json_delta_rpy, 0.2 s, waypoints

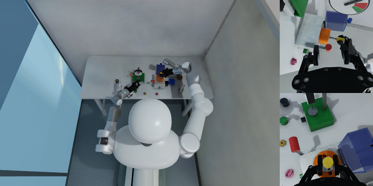R 641 -107 156, 23 72 -66, 96 -29 1, 19. L 545 84 125, 75 -63 -20, 26 1 97, 39. Camera -165 26 1303, 46 3 -89, 7 -100 0

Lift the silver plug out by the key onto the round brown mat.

{"right": {"position": {"x": -0.8, "y": 0.9, "z": 7.8}, "rotation": {"roll": -0.1, "pitch": 0.2, "yaw": 0.3}, "grip": 0.07}, "left": {"position": {"x": 0.0, "y": -0.1, "z": 0.1}, "rotation": {"roll": 0.0, "pitch": 0.1, "yaw": 0.0}, "grip": 0.57}}
